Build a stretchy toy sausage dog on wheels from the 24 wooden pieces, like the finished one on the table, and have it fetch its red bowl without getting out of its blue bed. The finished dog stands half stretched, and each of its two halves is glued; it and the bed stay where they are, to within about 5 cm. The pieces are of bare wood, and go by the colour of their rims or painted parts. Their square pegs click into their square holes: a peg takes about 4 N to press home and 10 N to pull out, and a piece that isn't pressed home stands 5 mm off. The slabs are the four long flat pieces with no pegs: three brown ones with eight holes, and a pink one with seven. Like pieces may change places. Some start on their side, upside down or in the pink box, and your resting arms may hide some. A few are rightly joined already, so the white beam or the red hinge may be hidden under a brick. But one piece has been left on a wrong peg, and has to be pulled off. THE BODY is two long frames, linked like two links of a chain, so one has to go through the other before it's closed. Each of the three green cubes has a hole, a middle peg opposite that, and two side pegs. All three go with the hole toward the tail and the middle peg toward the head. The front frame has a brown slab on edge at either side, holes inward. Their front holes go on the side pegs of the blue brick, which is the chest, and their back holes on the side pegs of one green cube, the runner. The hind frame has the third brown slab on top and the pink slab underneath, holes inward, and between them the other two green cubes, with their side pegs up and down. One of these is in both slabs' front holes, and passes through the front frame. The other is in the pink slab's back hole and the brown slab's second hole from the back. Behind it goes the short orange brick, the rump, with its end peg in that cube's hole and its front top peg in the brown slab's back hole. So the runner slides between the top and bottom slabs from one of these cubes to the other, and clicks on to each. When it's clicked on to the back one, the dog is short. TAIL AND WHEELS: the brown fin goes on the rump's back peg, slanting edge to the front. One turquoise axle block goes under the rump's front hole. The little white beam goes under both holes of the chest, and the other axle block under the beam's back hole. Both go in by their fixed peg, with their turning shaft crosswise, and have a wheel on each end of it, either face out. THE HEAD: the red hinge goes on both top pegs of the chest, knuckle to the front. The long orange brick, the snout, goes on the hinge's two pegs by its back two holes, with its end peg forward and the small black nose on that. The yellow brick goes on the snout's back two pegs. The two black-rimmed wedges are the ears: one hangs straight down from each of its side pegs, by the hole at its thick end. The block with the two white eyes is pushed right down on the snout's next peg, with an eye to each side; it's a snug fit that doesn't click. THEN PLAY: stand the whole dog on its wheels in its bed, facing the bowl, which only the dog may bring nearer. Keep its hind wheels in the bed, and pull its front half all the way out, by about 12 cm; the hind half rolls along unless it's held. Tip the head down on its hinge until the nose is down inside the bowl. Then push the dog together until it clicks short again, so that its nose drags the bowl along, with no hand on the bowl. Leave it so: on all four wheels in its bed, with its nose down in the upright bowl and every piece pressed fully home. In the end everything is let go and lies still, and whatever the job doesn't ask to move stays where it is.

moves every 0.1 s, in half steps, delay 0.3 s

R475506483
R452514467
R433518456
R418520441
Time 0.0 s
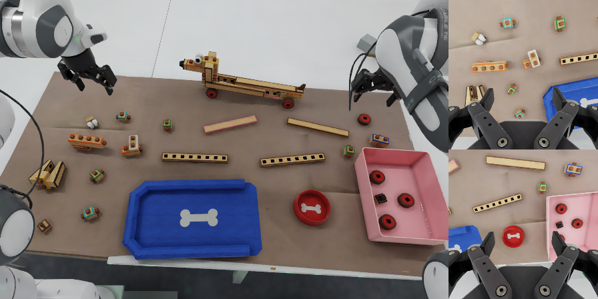C558 R602656382499600505599502484087e600608261 L403670399501600500598499483088e397612280

R416518433502502500500
R416518429
R439514441
R439516441
R435518442502502502500
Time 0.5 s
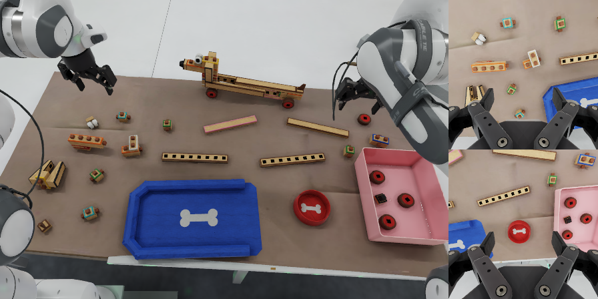C558 R592659377499600503599501485087e598608258 L403670399501600500598499483088e397612280

R424522438
R435516448
R433516446
R429516444504504504500
R420520439504504504500
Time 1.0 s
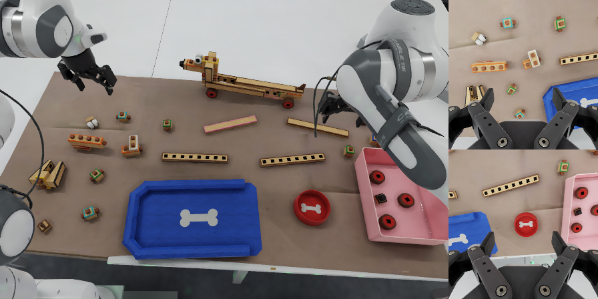C558 R579663368501600502599500486087e597607249 L403670399501600500598499483088e397612280

R435516448504504504500
R433516444
R433518442502504504500
R422520438502504504500
R437516448504504504500
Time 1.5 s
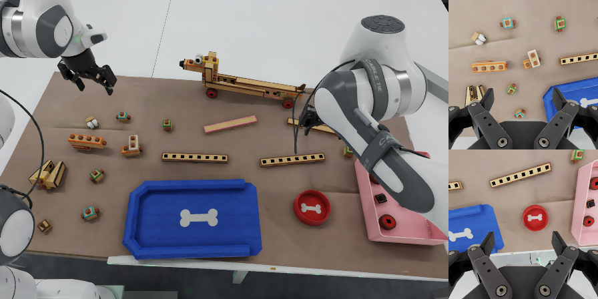C558 R568665360501600501599499486087e596607245 L403670399501600500598499483088e397612280

R435516448504504504500
R433516444504504504500
R424518438502504504500
R439514447502502504500
R437516448504502504500
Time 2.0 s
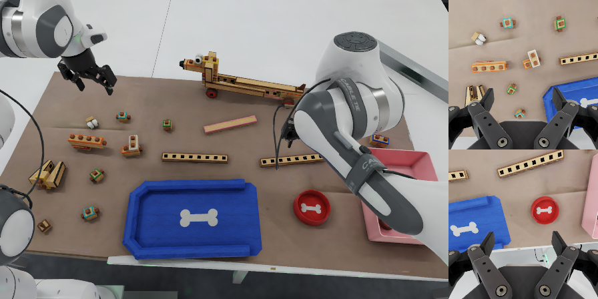C558 R555669352502600501599499486087e596608240 L403670399501600500598499483088e397612280

R435516446504504506500
R424520438502504506500
R439516447502504504500
R439518447504504504500
R437518448504504504500
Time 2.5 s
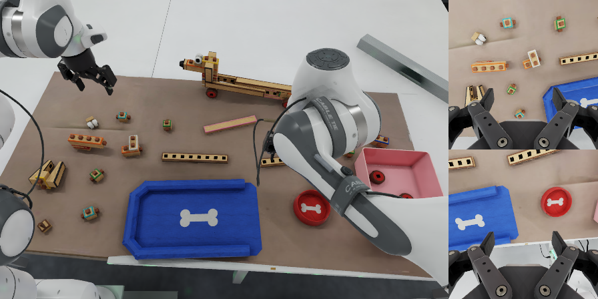C558 R543672344501600500599498486087e595608237 L403670399501600500598499483088e397612280

R435520446502504504500
R443518449502504504500
R454524459502504504500
R466528468502504506500
R474530473502504506500
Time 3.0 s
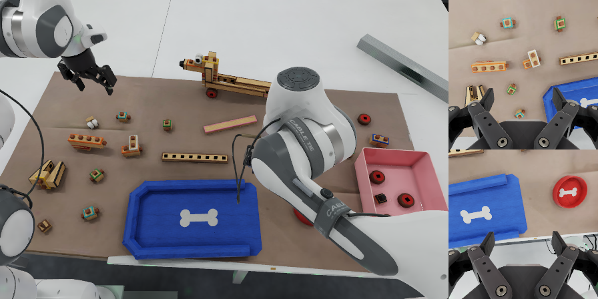C558 R531676335502600499599498486087e594608236 L403670399501600500598499483088e397612280

R479528477502504506500
R483522479502504504500
R483518481504504504500
R483516481504504504500
R481516483502504504500
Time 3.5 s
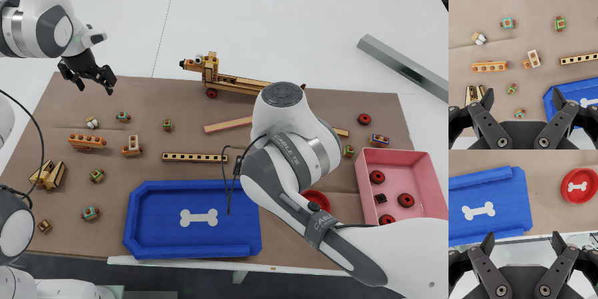C558 R526681332502600499599498486087e594608235 L403670399501600500598499483088e397612280

R483516481502504504500
R485512485502504506500
R487508487502504506500
R489504489502504506500
R491502488502504504500
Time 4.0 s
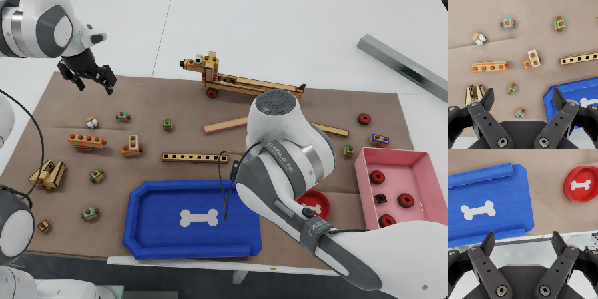C558 R524684330502600499599498486087e594608235 L403670399501600500598499483088e397612280

R491502488502504504500
R491502488502504504500
R493500490
R498498492
R502498494
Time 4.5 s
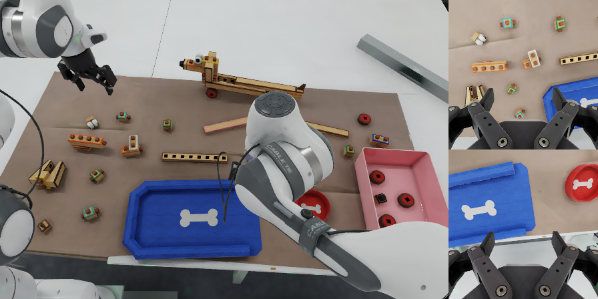C558 R524684330502600499599498485087e594608235 L403670399501600500598499483088e397612280

R504498496
hold
hold
hold
hold
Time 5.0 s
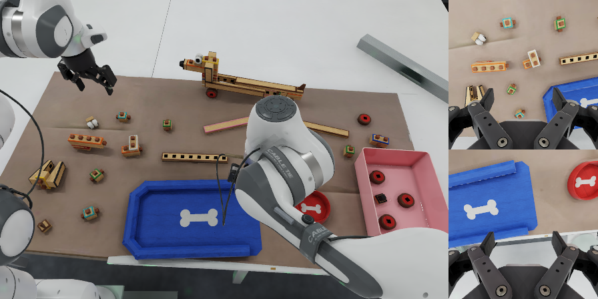C558 R523684328500600500599500484087e594609233 L403670399501600500598499483088e397612280

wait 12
L502520500506512494500
L502538498513526487500
L504556496519538481500
L501566484521542477500
L498564474523542477500
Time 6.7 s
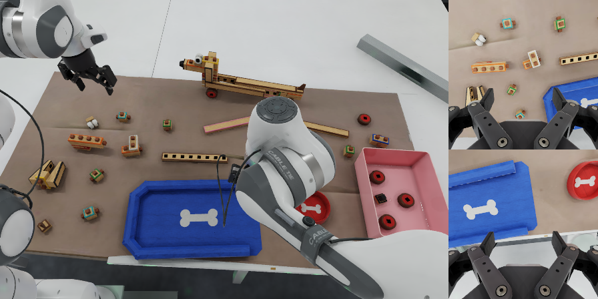C558 R523684328500600500599500484087e594609232 L404671400502600501598499480088e397612280

L498558468525542477500
L502556466525544477500
R498498502 L502556468527544476500
R498496502 L502556470527544476500
R498496502 L502556474527542476500
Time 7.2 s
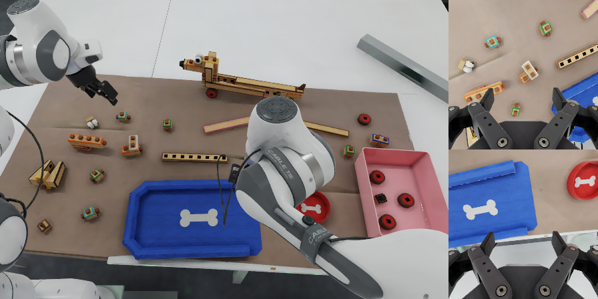C558 R523685328500600500599500484087e594609233 L404683402516598510589490455088e396611276

L502556474527542476500
L505554478527542478500
L505554478527542478500
L505552482527542478500
L505554486527542478500
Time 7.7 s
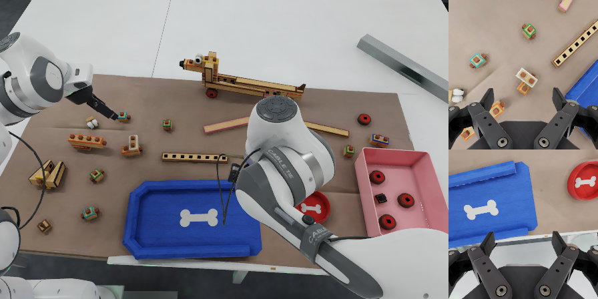C558 R523684329500600500599500484087e594609233 L405696400535592516571485431088e395610272

L504558492525542479500
L506562496525542479500
L506564496525544477500
L508562496523544477500
L506556496523542477500
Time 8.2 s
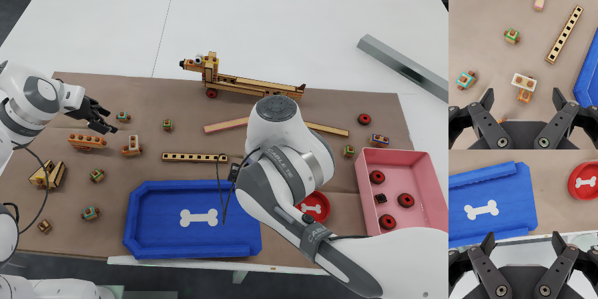C558 R523684329500600500599500484087e594609233 L406705397550585517550488414088e394610273

L504538500517530481500
L508526506513522485500
L511516511509514489500
L513512511508510492500
L513510511508508494500
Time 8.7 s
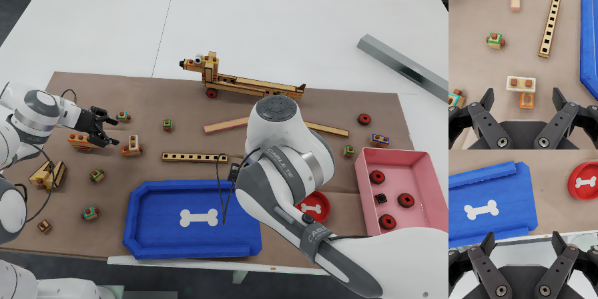C558 R523684329500600500599500484087e594609233 L407718394565575512523495403088e392613283

L513510509508506494500
L513510509508506494500
L515510509506506494500
L515510509506506494500
L513506509506504494500
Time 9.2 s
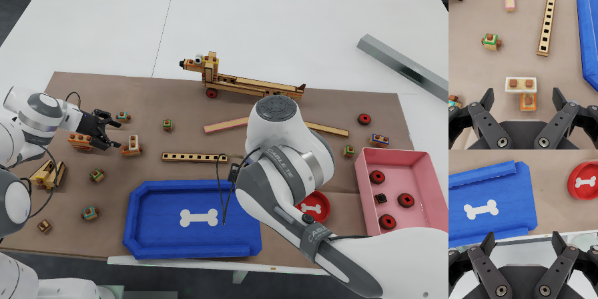C558 R523684329500600500599500484087e594609233 L408722394567573511518497402088e391614287

L511500509506504496500
L507496510504502496500
L507494510504502496500
L507494510504502496500
L507494510504502496500
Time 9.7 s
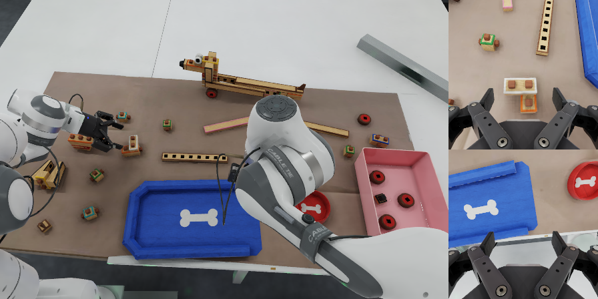C558 R523684329500600500599500484087e594609233 L409725394568572510516498401088e391615289

L505494510
L502496506
L502498504
hold
hold
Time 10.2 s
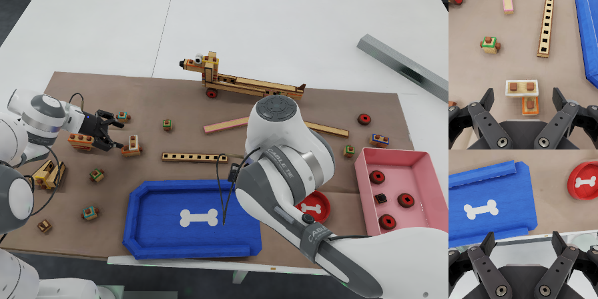C558 R523684329500600500599500484087e594609233 L410724395569571510516499401088e391615289

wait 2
L508520502
L516536503
L520548503
L514544503
L512540503
L510534503
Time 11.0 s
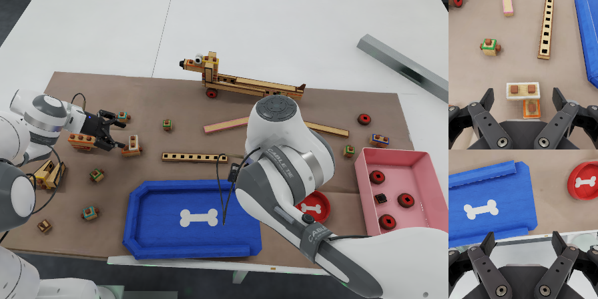C558 R523684329500600500599500484087e594609233 L412725396571570510515499401088e391616291

L510528503
L510526501
L508522502
L508520500
L508522500
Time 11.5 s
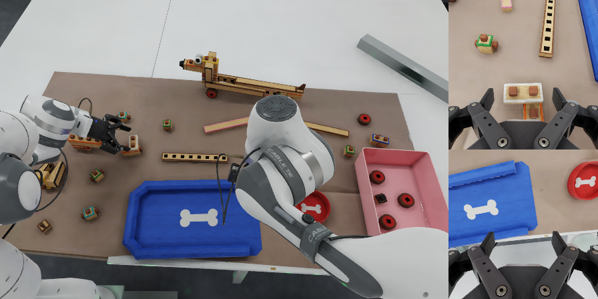C558 R523684329500600500599500484087e594609233 L414731396571570509515498401088e391618294

L508522500
L508522500
L504518500
L502514498
L500510498
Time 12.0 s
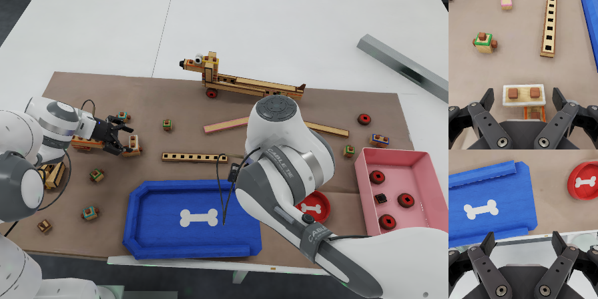C558 R523684329500600500599500484087e594609233 L416734397571569509515499401088e392618296

L500506498
L500506498502498504492
L500506498502498504492
L502506496502498504492
L502504494
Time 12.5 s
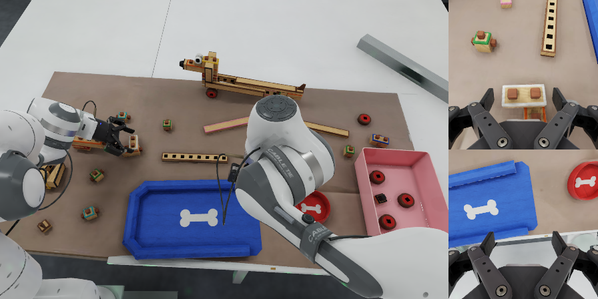C558 R523684329500600500599500484087e594609233 L416735397571570509515499401088e392619297

L502502494
L500498494
L498494496
L498492496
L498492496
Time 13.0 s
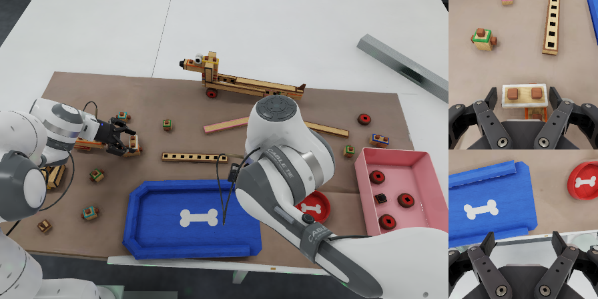C558 R523684329500600500599500484087e594609233 L417737397570571511515500401079e392619297

L498492496
L498494496500500500460
L498496498500500500460
L498498498500500500460
L500500500498500500460
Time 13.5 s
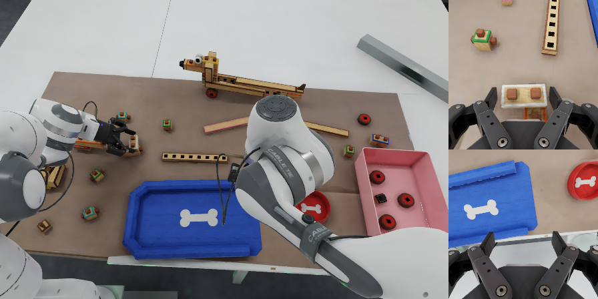C558 R523684329500600500599500484087e594609233 L417737397570571511515500401079e392619296

L500502500498500500460
L500502500498500500460
hold
hold
hold
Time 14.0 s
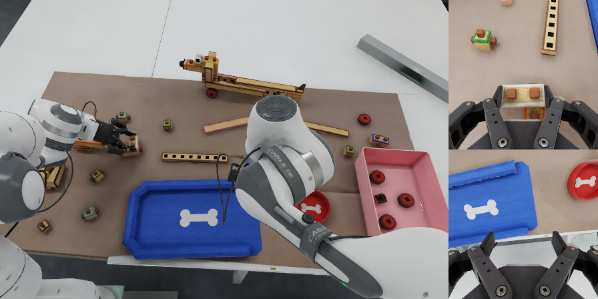C558 R523684329500600500599500484087e594609233 L416736397570571511516500401063e392618295

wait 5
R500504508492508508460 L500474500
R501508516485518519460 L500448500
R501512520479524525460 L512420497500502498490
R497516520474526530475 L522400491
R493522518474522528490 L525400487
R487524517475522525500 L543414477500504498490
R483524515475522525500 L560430466
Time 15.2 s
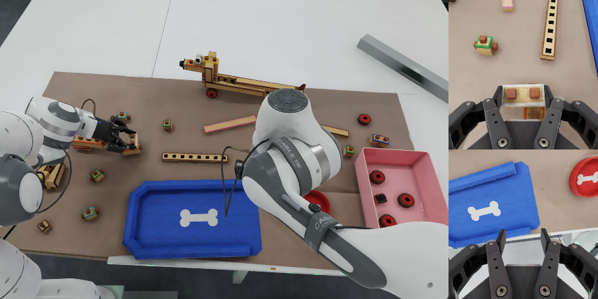C558 R524684331494600496597505477052e594608234 L417731397571570511516500401063e393617293

R483520515475522525500 L570446460500504498490
R483518515476522527500 L579460453
R485518517476522527500 L583464451500502498490
R485518517476522527500 L584468455
R487518517476522527500 L586470459502498496490
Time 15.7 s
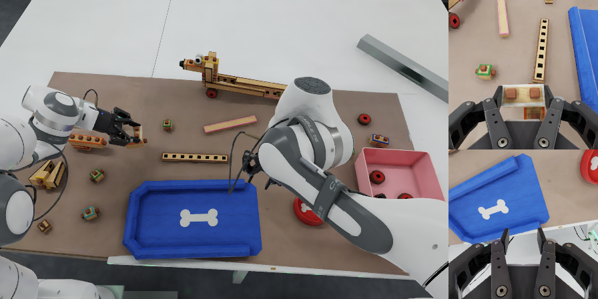C558 R525686334482597487593513465046e594608238 L425717395573568510514500401063e394614285

R487520517476522527500 L588470461504498496490
R487520517475522525500 L586470461504498496490
R487520517475522525500 L586470461504496496490
R487518517476522527500 L586468461504496496490
R487518517478522527500 L584468461504496496490
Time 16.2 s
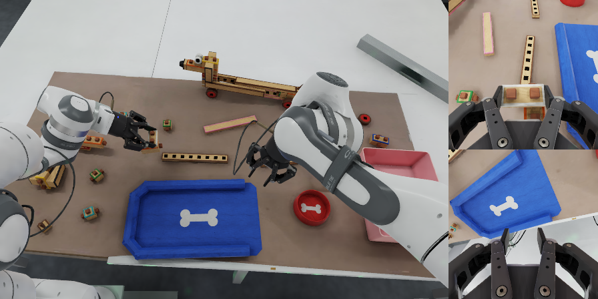C558 R525687338466592479585520451046e594607243 L441712387574567506510498401063e397611277

R489518519478522527500 L584468461504496496490
R489518519478522527500 L584466461504496496490
R489518519477522525500 L582468463504496496490
R489518519475522525500 L584468463504496496490
R489518521476522527500 L584468463504496496490
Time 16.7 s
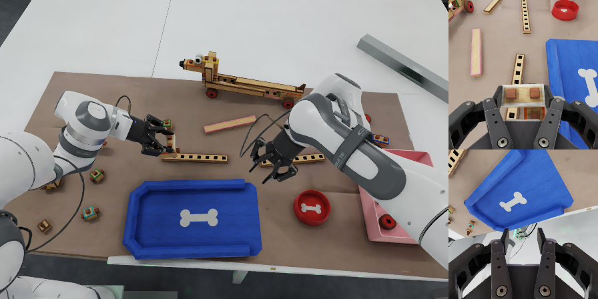C558 R525689341452584474575524438046e595607248 L458708380576564505508499400063e399610271

R489518521476522527500 L582468463502496496490
R489520521478524527500 L582468461502496496490
R489520521478524527500 L582468461504496496490
R489518519477524525500 L582468463504496496490
R491518519477524525500 L582468463504498496490
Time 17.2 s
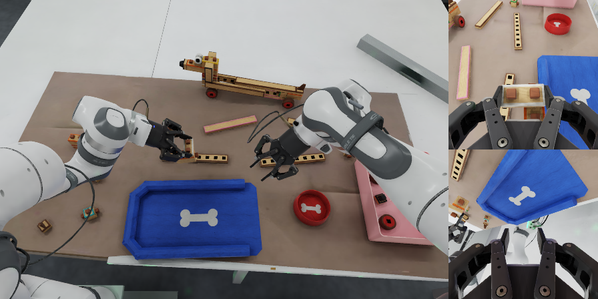C558 R525691345436572472562525426046e595608253 L476703372578562505507499400063e400609266

R491518521475524525500 L584468463502498496490
R491518521475524525500 L582466465502496494490
R491520523476524527500 L584464467502496494490
R491520525474526530500 L586462469504496494490
R493520520477524525500 L573466476504498496490
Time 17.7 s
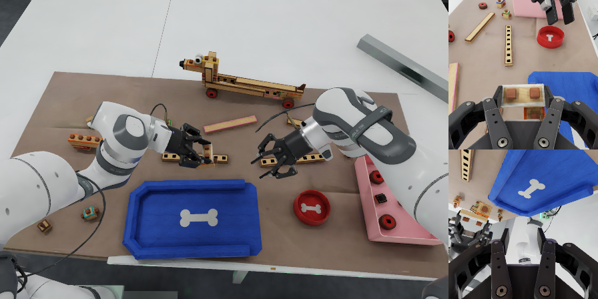C558 R525693348424560473548523416046e596608257 L492699365580560503505499400063e402609262

R493522522476526527500 L549472487504496496490
R491520525474528530500 L526478500
R489522525472532534500 L510482507502494496490
R492524527470534536500 L507482510
R489528523468534536500 L506484508
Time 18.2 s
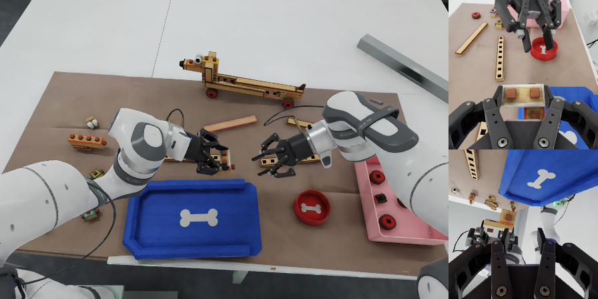C558 R525694352413545478533518407046e597609262 L504696358581559503504500400063e403609261

R489528521468534534500 L506484508
R479528515475526525500 L504486506
R473524510483518517500 L504490504
R468520506491510511500 L502494502
R464516504492508506500
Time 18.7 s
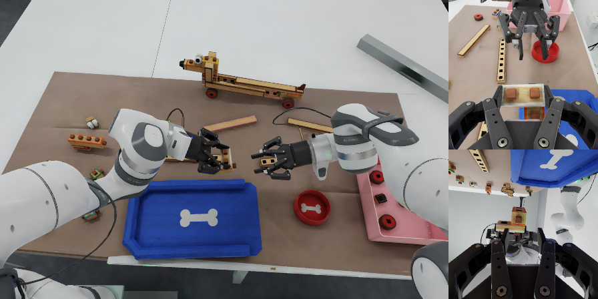C558 R523696355404524489513506401046e597610267 L505695359582558505506500400063e403609261

R464516504494506504500
R466520504494506504500
R468524506494508502500
R468526508494508502500
R472526508496508502500
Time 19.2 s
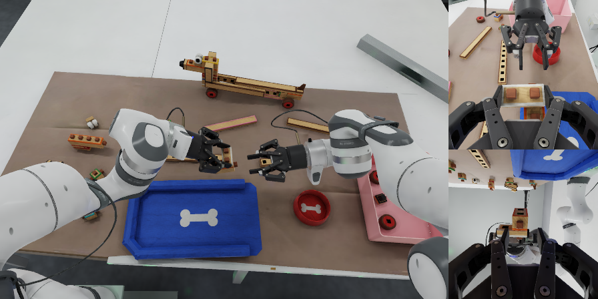C558 R520697355402518491509503400046e596610268 L506694360582557506507501400063e403609260

R478526507496506500500
R482524509496506500500
R486522509496508500500
R487522511496508500500
R486522509496508500500
